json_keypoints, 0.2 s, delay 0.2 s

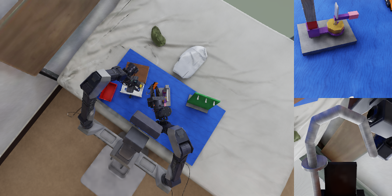R 403 71 312, 72 70 0, -49 51 71, 37. L 355 168 179, 2 -55 -84, -96 -26 14, 20. Camera 208 -14 1204, 13 9 -99, 55 -83 -1
{"right": {"points": [316.9, -12.1, 311.5, 417.0, 57.1, 291.5, 389.0, 85.8, 331.5]}, "left": {"points": [352.7, 234.3, 279.1, 336.4, 163.3, 181.7, 374.3, 173.4, 176.1]}}

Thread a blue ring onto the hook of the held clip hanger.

{"right": {"points": [316.8, -12.2, 311.3, 407.8, 66.4, 304.3, 398.0, 76.5, 318.4]}, "left": {"points": [346.5, 193.3, 395.7, 354.7, 129.1, 294.1, 370.0, 141.2, 289.7]}}
